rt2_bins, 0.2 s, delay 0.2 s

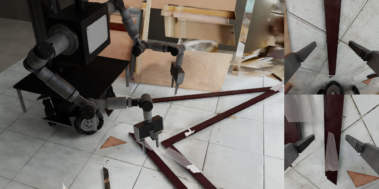R 447 -170 40, 14 -10 -98, -60 -80 0, 78. L 434 367 92, -8 -5 -100, 51 -86 0, 79. Camera 781 -1243 1166, -28 78 -56, 94 34 0

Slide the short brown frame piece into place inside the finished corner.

0 128 127 123 127 129 126 149 128 128 128 128 128 128 38
